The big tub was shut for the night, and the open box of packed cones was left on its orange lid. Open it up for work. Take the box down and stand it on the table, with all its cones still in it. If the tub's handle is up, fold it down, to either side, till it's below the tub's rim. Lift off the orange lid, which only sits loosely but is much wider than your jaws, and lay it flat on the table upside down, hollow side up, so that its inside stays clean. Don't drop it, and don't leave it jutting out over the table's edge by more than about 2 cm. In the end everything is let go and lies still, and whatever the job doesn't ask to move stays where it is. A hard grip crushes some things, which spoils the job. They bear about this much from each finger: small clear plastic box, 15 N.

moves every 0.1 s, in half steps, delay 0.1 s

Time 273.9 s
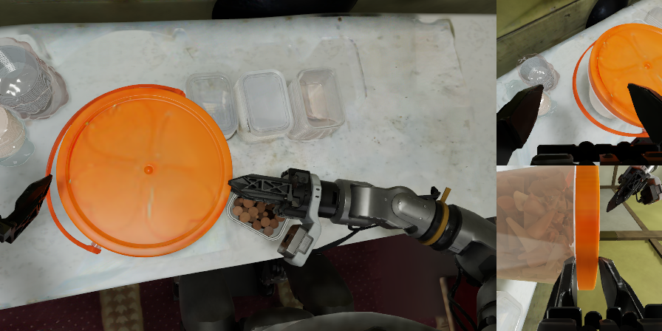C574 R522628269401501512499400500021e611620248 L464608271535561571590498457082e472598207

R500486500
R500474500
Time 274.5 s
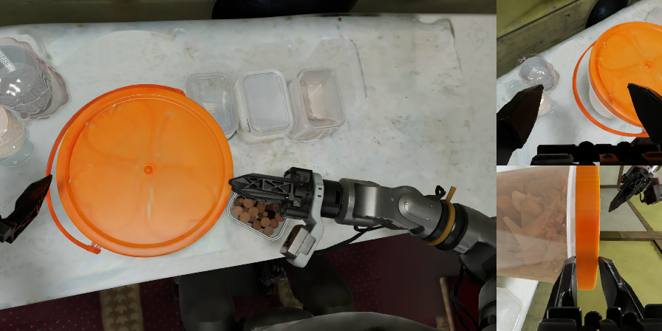C574 R522625269401507513493400501021e612619249 L464608271535561571590498457082e472598207

R500454502501500513490
R498460502503500515490
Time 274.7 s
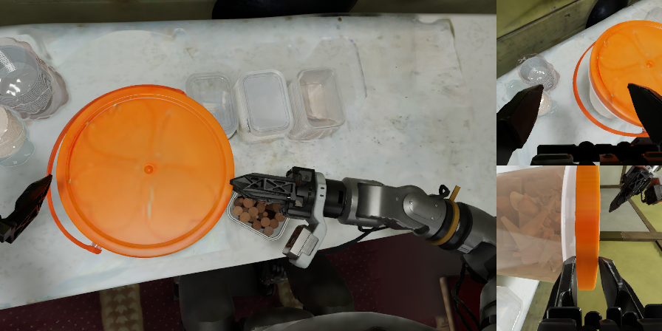C574 R522620269401502512498400500021e612618249 L464608271535561571590498457082e472598207

R501490504
R501492504
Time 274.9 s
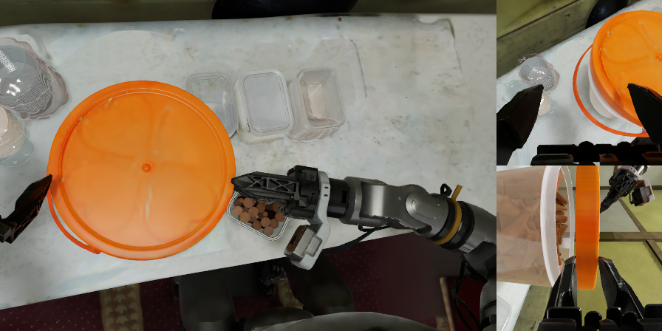C574 R522620269401502512498400500021e612618250 L464608271535561571590498457082e472598207

R501492504
R501494504
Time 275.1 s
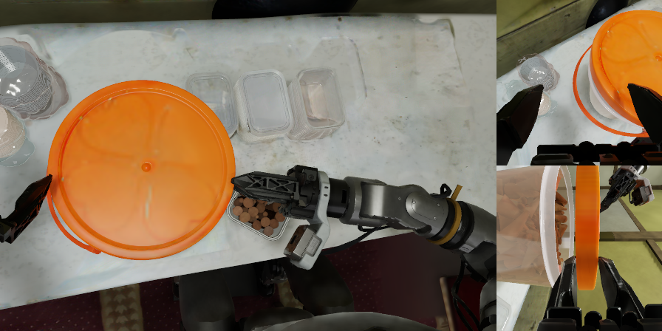C574 R522620269401502512498400500021e612618250 L464608271535561571590498457082e472598207

R501494504
R502496502
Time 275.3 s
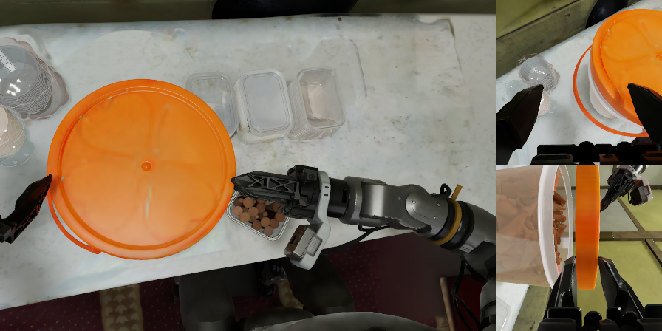C574 R522620269401501512499400500021e612618250 L464608271535561571590498457082e472598207

hold
hold
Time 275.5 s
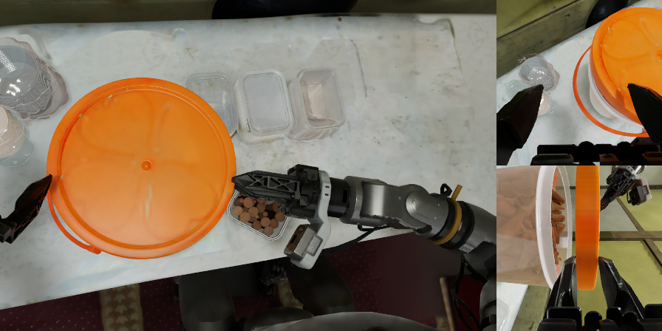C574 R522619270401501513499400500021e612618250 L464608271535561571590498457082e472598207

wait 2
R503498507498502500490e500498500
R508494520493508503490e502502498
R517490543485518505490e504506493
R529490570476530507490e505510485
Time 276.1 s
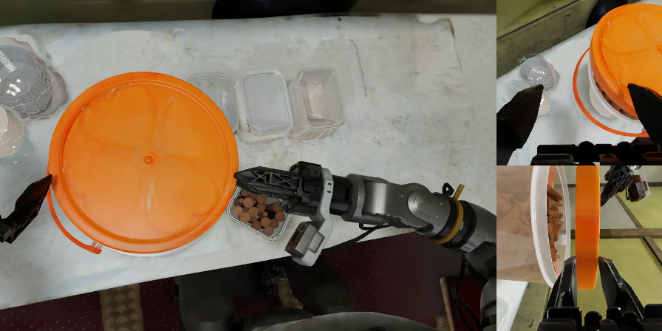C574 R523618272401499516501400503021e613619249 L464608271535561571590498457082e472598207

R545492592465540509490e506514481
R562494608457548511490e508516475
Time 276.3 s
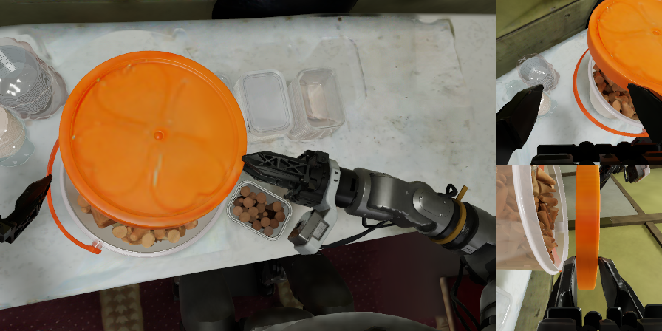C574 R526617279404499527504401512021e613620247 L464608271535561571590498457082e472598207

R582498617449552515490e509518471
R605508618442556520490e510520465
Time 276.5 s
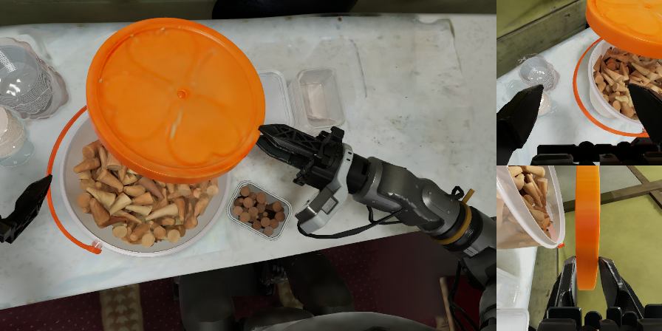C574 R533617289409501542511404525021e614621245 L464608271535561571590498457082e472598207

R624518612437556525490e513520462
R642528600432556530490e514518458
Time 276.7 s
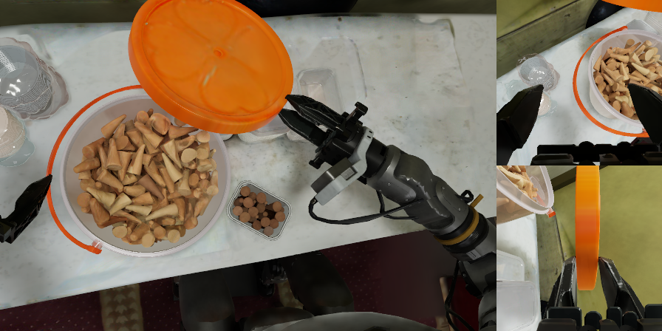C574 R543619299418504557523411540021e615623241 L464608271535561571590498457082e472598207

R654536582429554535490e514516456
R661544559427550541490e513516452
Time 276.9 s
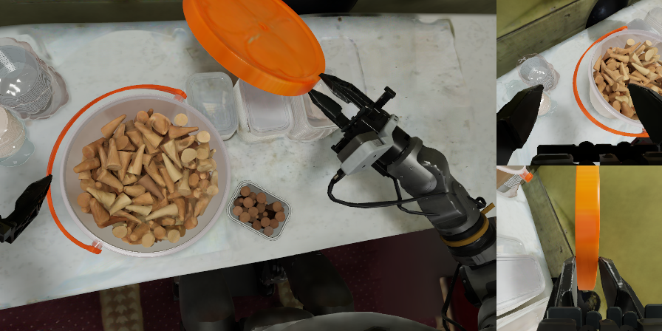C574 R556622307428511569539424552021e616625237 L464608271535561571590498457082e472598207

R662548535430546548490e513514450
R659544511435542553490e512510447
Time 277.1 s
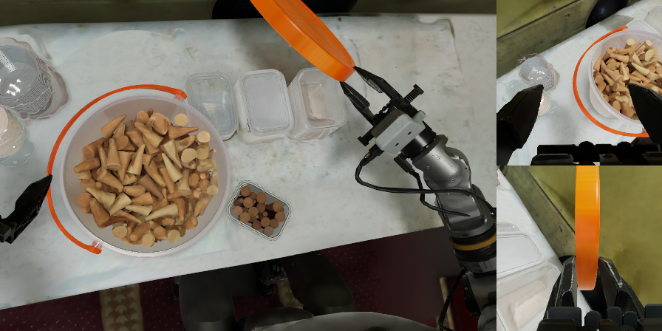C574 R571627311438518576557443560021e618626233 L464608271535561571590498457082e472598207

R650538491440536556490e512506447
R639526474449532560490e511504449
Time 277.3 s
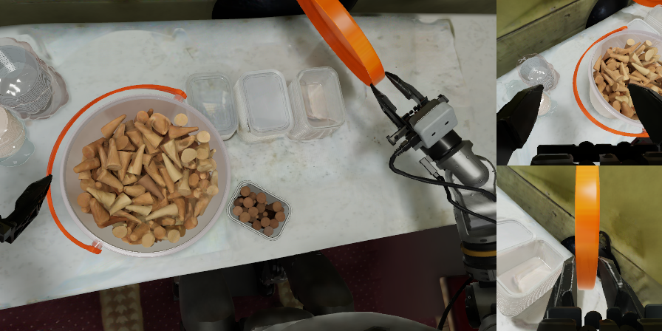C574 R584631310444523580572466560021e619627228 L464608271535561571590498457082e472598207

R626516461457526562490e510502449
R611502451467524562490e507500450
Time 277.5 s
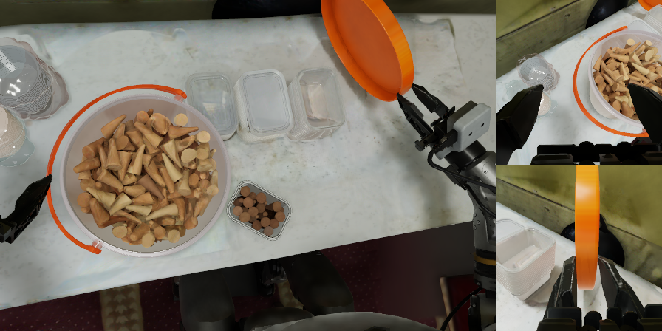C574 R596633307447525581582488556021e619627223 L464608271535561571590498457082e472598207

R598490446476520560490e507496452
R586480446484516554490e506494454
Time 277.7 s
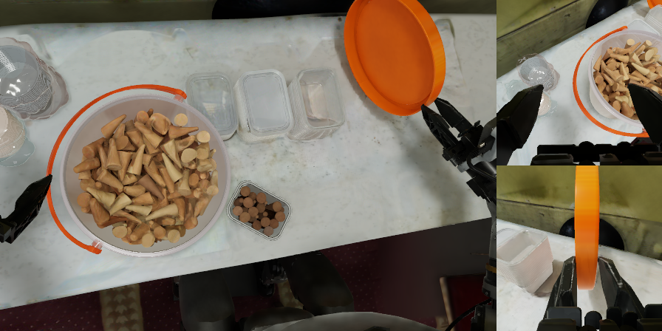C574 R605633303450523584587508550021e620627219 L464608271535561571590498457082e472598207

R574474447491512549490e505494460
R560470450497508542490e504494466
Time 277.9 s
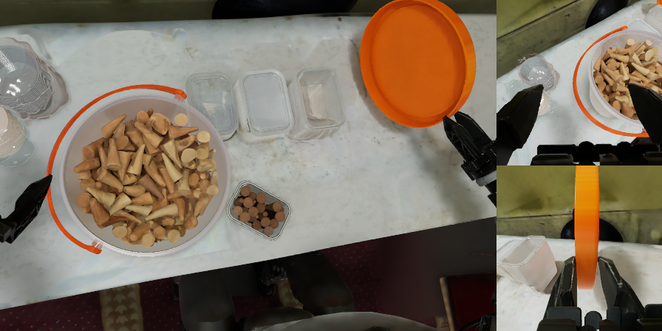C574 R612631298451518585586522545021e620626215 L464608271535561571590498457082e472598207

R547474457499506533490e503494470
R534478467501504525490e503494478
